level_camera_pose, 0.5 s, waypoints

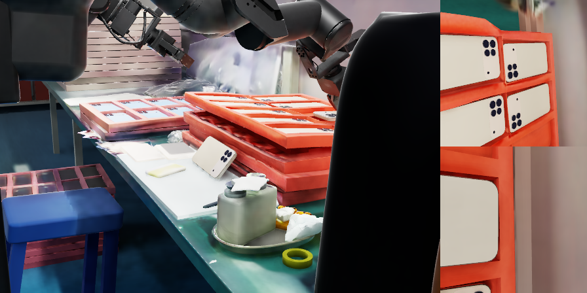R 325 264 1283, 49 85 21, 39 0 -92, 79. L -80 170 1452, 76 61 23, 29 0 -96, 107. Camera 403, 0 26 96, 100 -1 0
R581566571549585521539500408079 L480542613576561523529500404107

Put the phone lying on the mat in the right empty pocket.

R582567572550584521539500408067
